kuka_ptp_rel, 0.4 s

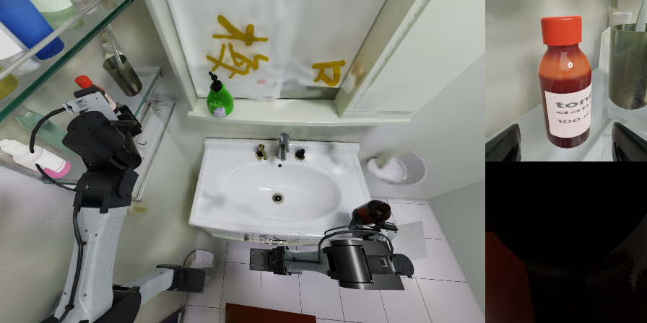R joints -87 113 40 62 -81 -13, 100 -574 138, 94 -34 -3, -34 -94 3, 75. L joints 0 81 102 -22 -40 1, 404 215 529, 89 45 -2, 45 -89 -4, 64. Camera 20 -94 828, 50 -5 -86, -16 -99 -4

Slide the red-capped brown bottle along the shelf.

R: PTP_REL {A1 2.36, A2 -12.46, A3 -4.84, A4 -5.26, A5 2.19, A6 2.10}
R: GRIP(52.4)
L: PTP_REL {A1 2.24, A2 3.84, A3 3.45, A4 0.54, A5 1.20, A6 0.00}
L: GRIP(63.8)
